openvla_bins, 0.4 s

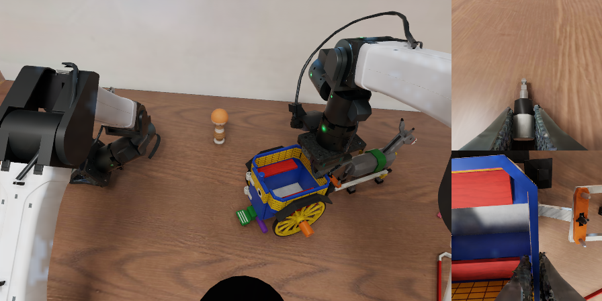R 185 43 587, -2 70 72, 93 -25 27, 5. L -358 59 704, -88 38 30, -7 -72 70, 15. Camera 567, 3 -70 -71

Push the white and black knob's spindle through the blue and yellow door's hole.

128 128 128 128 128 128 3 129 111 109 127 128 128 25
